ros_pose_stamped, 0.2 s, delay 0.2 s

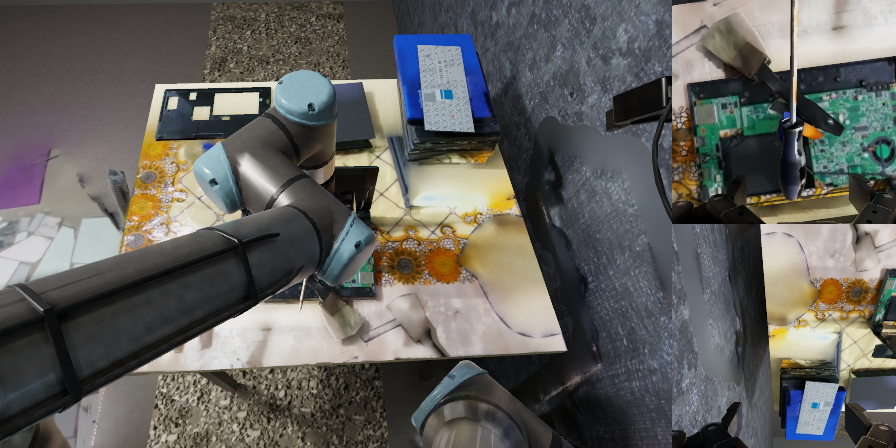R 377 -374 420, 48 -3 -88, 1 100 -2, 87. L 445 3 87, -2 1 -100, 15 99 1, 88. Camera 78 -6 753, 48 -5 -87, -6 -100 2
right_pose: {position: {x: 0.3767, y: -0.3740, z: 0.4205}, orientation: {x: 0.002, y: 0.969, z: -0.013, w: 0.247}}
right_gripper: {position: 0.0869}
left_pose: {position: {x: 0.4454, y: 0.0029, z: 0.0868}, orientation: {x: -0.073, y: -0.997, z: -0.004, w: 0.009}}
left_gripper: {position: 0.0876}

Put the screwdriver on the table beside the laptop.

right_gripper: {position: 0.0876}
left_pose: {position: {x: 0.4449, y: 0.0024, z: 0.0808}, orientation: {x: -0.073, y: -0.997, z: -0.002, w: 0.007}}
left_gripper: {position: 0.0512}
